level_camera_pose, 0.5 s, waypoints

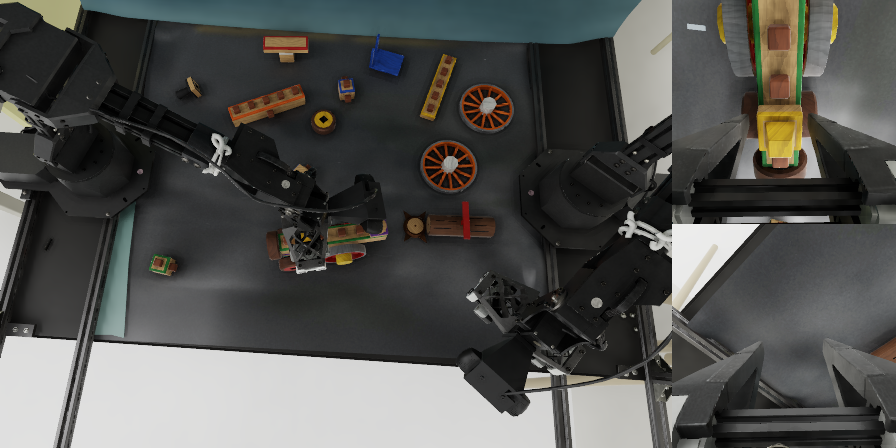R 255 650 30, 0 100 0, -73 0 69, 43. L -41 706 181, 2 100 0, 15 0 -99, 42. Camera 811, 1 96 27, 100 -1 0
R564662258500600500427500569043 L490676295502600500515500401042

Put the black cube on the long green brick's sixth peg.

L489669297501600501517500402042
